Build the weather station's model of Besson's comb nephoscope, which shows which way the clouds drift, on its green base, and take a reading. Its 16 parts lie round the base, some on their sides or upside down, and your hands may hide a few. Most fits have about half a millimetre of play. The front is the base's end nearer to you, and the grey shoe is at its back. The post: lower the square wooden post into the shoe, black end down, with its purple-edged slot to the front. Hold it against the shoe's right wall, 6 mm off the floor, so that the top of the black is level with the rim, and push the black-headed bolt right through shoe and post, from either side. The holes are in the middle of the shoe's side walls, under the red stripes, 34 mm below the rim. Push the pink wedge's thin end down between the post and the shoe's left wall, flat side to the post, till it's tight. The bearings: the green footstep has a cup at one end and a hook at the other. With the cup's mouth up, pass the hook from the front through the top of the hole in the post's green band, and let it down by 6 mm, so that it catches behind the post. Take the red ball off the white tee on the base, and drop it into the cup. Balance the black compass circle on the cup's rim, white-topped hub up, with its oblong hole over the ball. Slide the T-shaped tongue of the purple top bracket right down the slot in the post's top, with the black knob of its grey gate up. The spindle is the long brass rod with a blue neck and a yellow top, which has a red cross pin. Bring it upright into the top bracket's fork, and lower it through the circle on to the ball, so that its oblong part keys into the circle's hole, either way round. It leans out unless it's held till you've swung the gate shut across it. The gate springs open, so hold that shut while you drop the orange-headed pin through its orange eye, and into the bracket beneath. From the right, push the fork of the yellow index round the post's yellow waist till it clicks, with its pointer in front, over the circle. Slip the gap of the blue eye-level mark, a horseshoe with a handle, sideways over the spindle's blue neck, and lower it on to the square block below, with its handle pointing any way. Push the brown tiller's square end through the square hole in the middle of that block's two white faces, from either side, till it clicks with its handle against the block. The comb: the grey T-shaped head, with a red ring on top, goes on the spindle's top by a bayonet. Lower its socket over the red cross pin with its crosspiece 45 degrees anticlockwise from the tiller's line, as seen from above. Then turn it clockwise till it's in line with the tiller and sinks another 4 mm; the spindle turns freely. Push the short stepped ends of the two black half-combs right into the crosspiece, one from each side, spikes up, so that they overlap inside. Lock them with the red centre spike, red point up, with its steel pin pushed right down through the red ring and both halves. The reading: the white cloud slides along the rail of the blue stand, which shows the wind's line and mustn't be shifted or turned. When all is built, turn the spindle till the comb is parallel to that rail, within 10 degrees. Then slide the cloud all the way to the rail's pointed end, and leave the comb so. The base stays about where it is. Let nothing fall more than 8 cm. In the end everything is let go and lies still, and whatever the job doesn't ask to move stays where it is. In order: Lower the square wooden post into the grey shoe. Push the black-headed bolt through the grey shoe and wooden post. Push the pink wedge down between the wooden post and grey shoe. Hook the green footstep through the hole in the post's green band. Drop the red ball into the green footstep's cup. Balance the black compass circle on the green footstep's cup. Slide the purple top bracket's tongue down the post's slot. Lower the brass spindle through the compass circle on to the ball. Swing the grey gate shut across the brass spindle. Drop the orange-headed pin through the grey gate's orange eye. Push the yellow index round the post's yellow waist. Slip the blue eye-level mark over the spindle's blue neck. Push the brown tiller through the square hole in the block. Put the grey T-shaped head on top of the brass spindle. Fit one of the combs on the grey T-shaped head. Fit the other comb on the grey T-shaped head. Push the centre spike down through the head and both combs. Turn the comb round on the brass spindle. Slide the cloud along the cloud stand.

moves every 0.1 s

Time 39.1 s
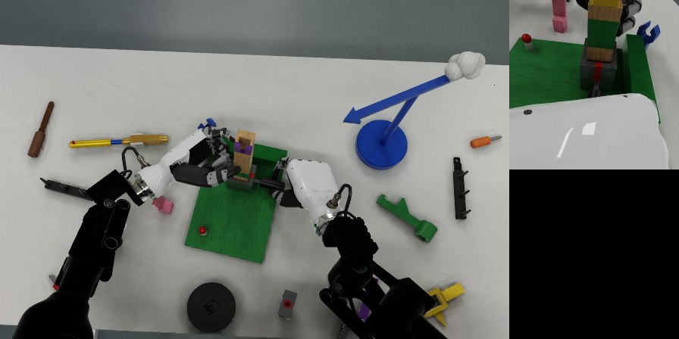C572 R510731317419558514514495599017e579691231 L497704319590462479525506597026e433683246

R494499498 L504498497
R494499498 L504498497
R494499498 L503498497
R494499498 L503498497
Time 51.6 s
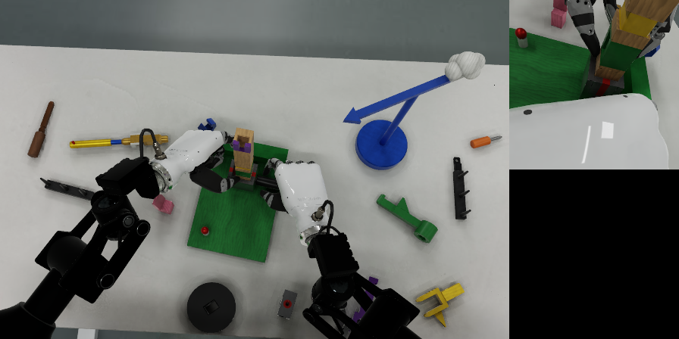C572 R507729317425561524512476596027e576694229 L494721321577562485519501598026e419682242

R509485501 L500500501500500499480
R510483501
R515477498
R520472496e515499491
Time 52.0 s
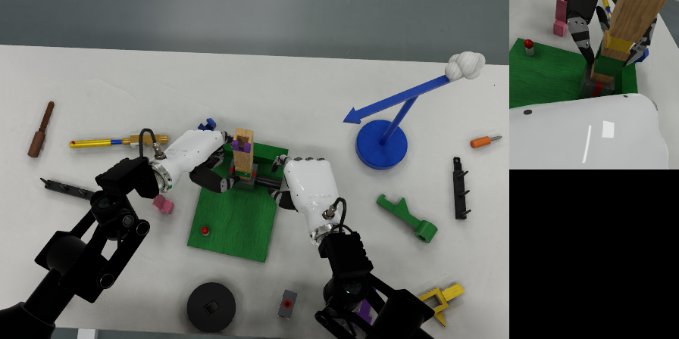C572 R511720316425561524512476596027e581692228 L494721321577562485519501598026e419682242

R524474493e515501486 L502500499
R523480489 L504500498500501500490
R515490494 L505500497500502500490
R507498499 L507500496500503500490
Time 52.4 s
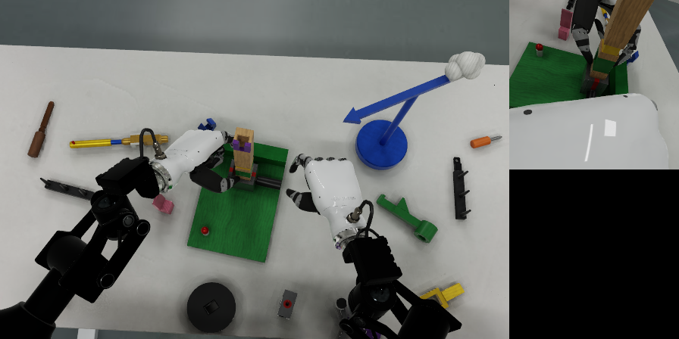C572 R517713314425561525512476596027e586692224 L494721321577563485519501598026e419682243

Re492508492 L508500494500503500490
Re489510490 L509500493500504499490
R497502497 L511500492499504499490
L512500491499504499490
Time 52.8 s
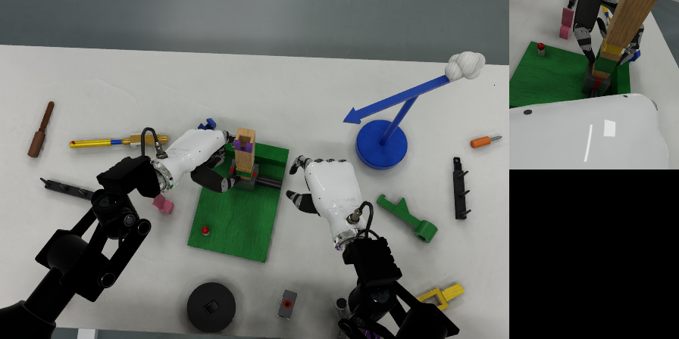C572 R518713313425561524512476596028e583694222 L494721321576563484520500598026e419681243

R502499502 L513500490499505499490
L514500489499505499490
Re491507493 L513500490499505498490
Re492506494 L511500490499504498490
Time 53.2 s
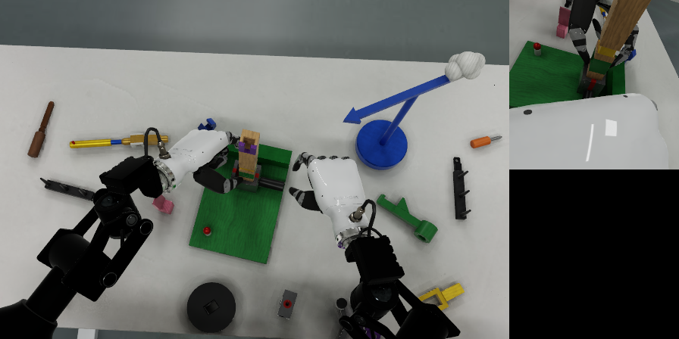C572 R518713314425562525512475596028e582695221 L496721320576563483522500598026e419681243

R497503497 L510500491499504499490
L510500491499503499490
R502499501 L510501491499503499490
L509500492499503498490
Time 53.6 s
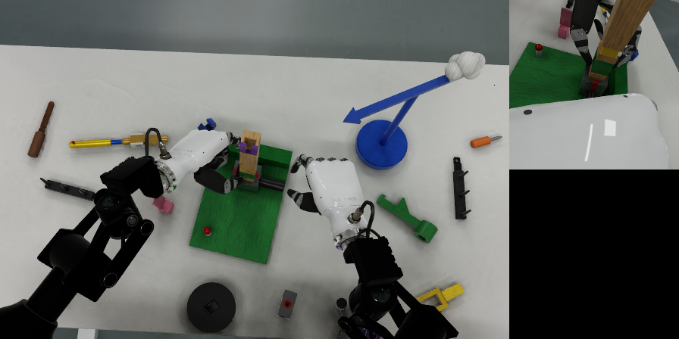C572 R518713313425561525512476596028e582695221 L496721320575564483522500598026e419681243

L509500492499504498490
L509500492499504498490
L509501492499503499490
L509501492499503499490
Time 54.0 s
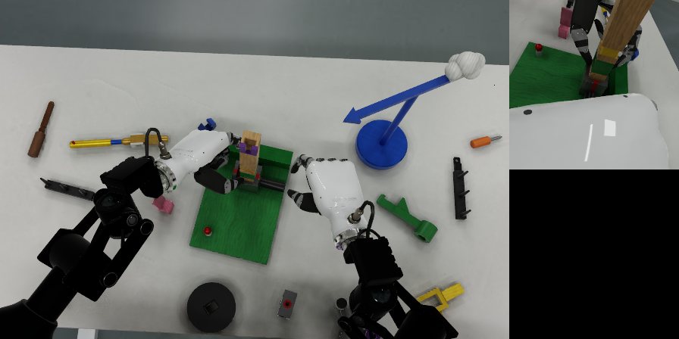C572 R518713313425562525512476596028e582696220 L496721320576563483522500597026e420681243

L509500492499503499490
L509500492499503499490
L509500492499503499490
L509500492499503499490
L509500492499503499490
L510500490499504499490
L512500488499505499490
L513500487498506498490
L513500486498506498490
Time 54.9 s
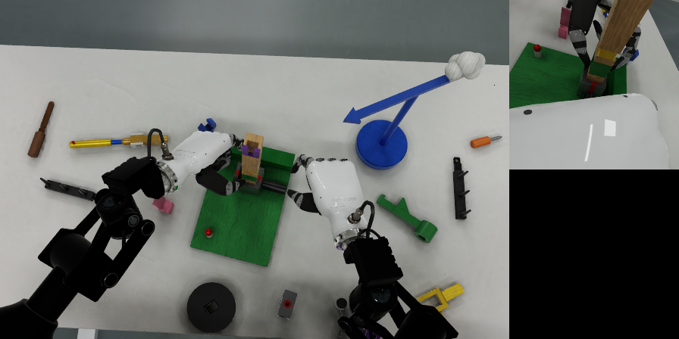C572 R518713313425561525512476596028e582696220 L497721319575563481524500597026e420681243

L513500487499505499490
L513500487499505499490
L513500486499506498490
L513500486498506498490
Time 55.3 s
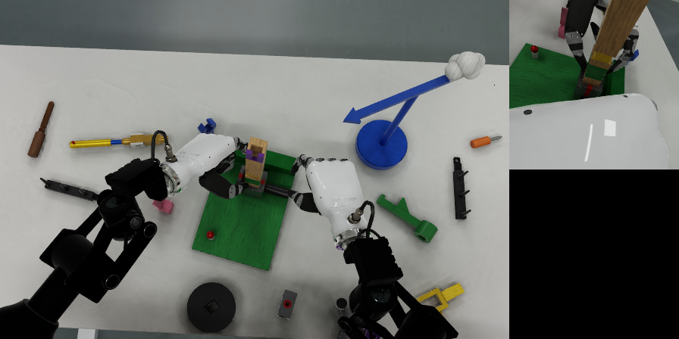C572 R518713313425561525512476596028e582696220 L498721317575563479527500596026e420681244

L513501486498506499490
L513500487499506499490
L512500488499505498490
L510500489498504498490
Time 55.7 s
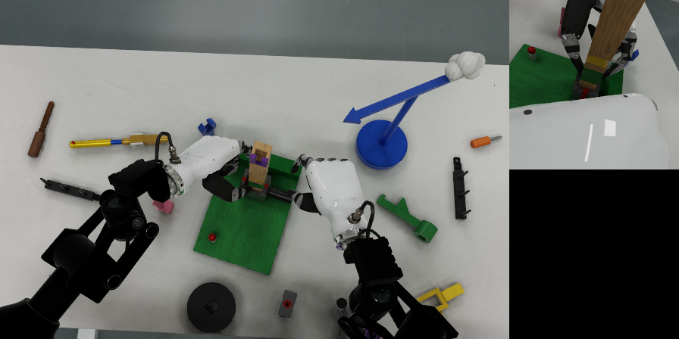C572 R518713313425561525512476596028e582696220 L500721316574563477530500596026e420681244

L508500490498503499490
L508500491498503499490
L508500491499503498490
L508500491499503498490
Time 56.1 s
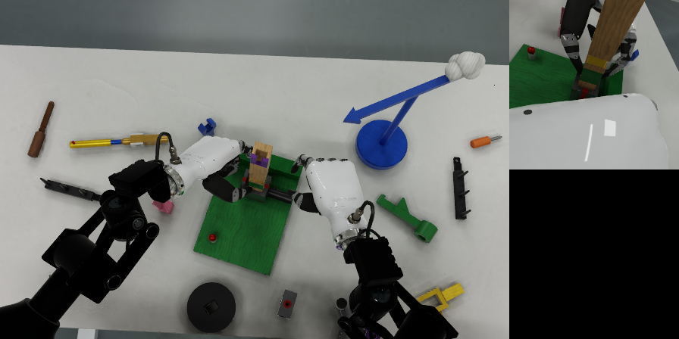C572 R518713313425561525512476596028e582696220 L500721316574563477530500596026e420681244

L508500491499503499490
L508500491499503499490
L508500491498503499490
L508500491498503498490
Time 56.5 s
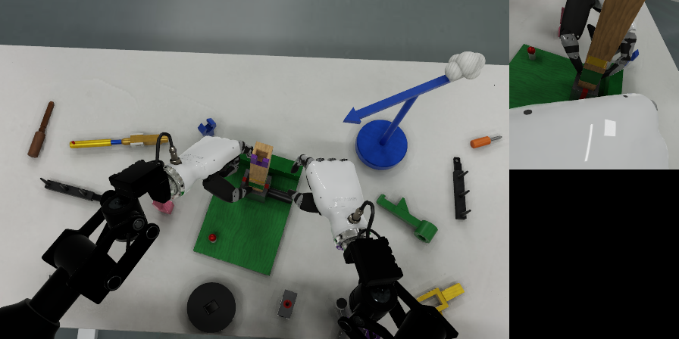C572 R518713313425561525512476596028e582696220 L500721316574564478529500596026e420681244

L508500491499504498490
L508500491499504498490
L507500492498503499490
L507501492498503499490
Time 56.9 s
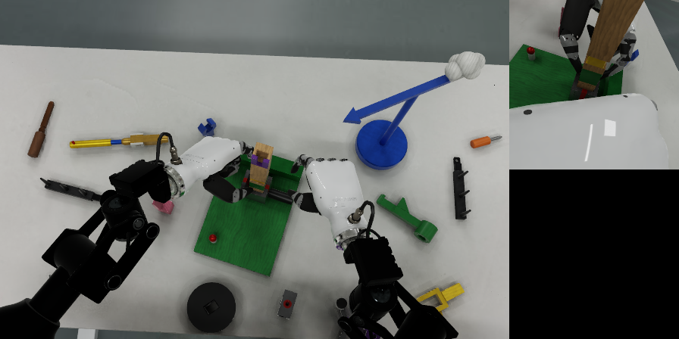C572 R518713313425561525512476596028e582696220 L500721316574563477530500595026e420681244

L507501492499503499490
L507500492
L507500492
L507500492499502499490
L507500492499502499490
L507500492499503498490
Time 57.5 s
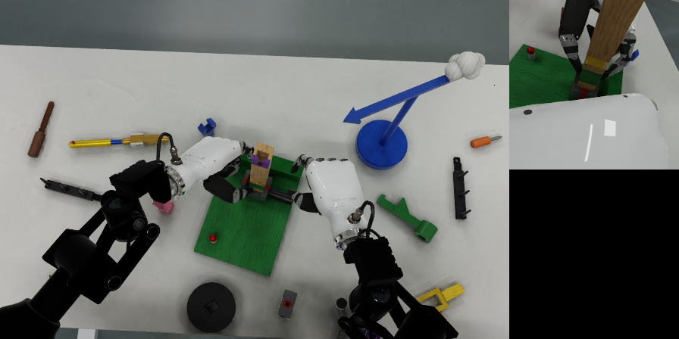C572 R518713313425561525512476596028e582696220 L500721316574564477530500595026e420681244

L507501492499503498490
L507501492498503499490
L507500492498503499490
L507500493499503499490
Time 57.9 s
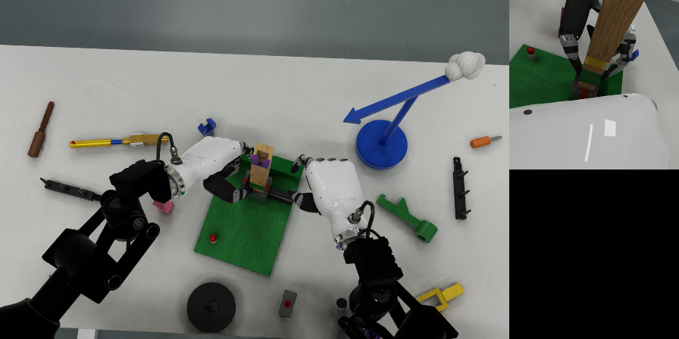C572 R518713313425561525512476596028e582696220 L500721316574563477530500595026e420681244

L507500492499502499490
L507500492499502499490
L507501492499503498490
L506501493499503498490
